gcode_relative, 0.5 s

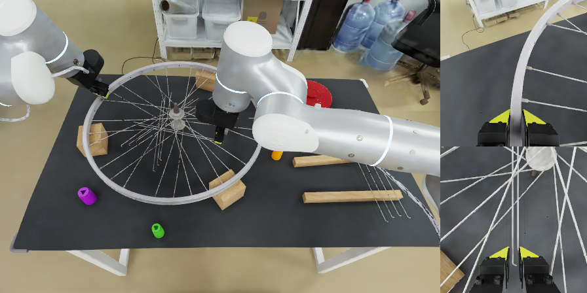R 622 -13 70, 3 13 -99, 98 -20 0, 12. L 797 388 84, 32 -13 -94, -39 -92 0, 14. Camera 150 15 722, 56 -4 -83, -1 -100 4

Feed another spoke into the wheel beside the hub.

T1 G91 G1 X-9.1 Y-21.6 Z58.8 A0.0 B0.0 C0.0 S11.1
T2 G91 G1 X0.0 Y0.0 Z0.0 A0.0 B0.0 C0.0 S0.0
